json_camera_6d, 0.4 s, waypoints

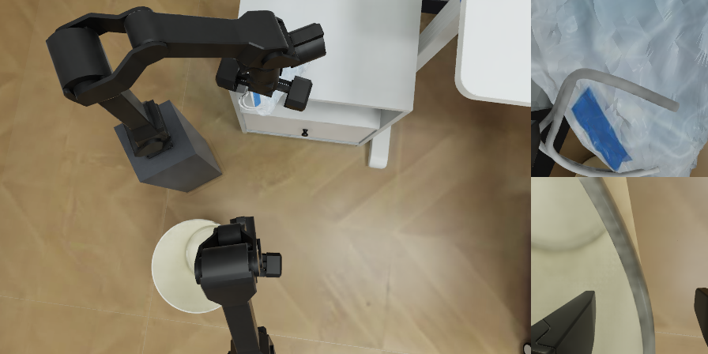R -60 243 933, -10 28 95, 99 5 9, 43. L -4 -179 749, -1 11 99, 95 30 -2, 86. Camera 749, -1 -10 -100
{"right": {"position": [-0.060, 0.243, 0.933], "rotation": [0.022, -0.958, 0.285, 0.995, 0.049, 0.088], "gripper": 0.043}, "left": {"position": [-0.004, -0.179, 0.749], "rotation": [0.300, -0.948, 0.104, 0.954, 0.299, -0.024], "gripper": 0.086}}

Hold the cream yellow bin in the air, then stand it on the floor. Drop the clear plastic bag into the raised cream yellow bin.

{"right": {"position": [-0.061, 0.244, 0.942], "rotation": [0.023, -0.960, 0.280, 0.995, 0.048, 0.084], "gripper": 0.000}, "left": {"position": [-0.003, -0.179, 0.757], "rotation": [0.298, -0.949, 0.105, 0.954, 0.298, -0.023], "gripper": 0.046}}
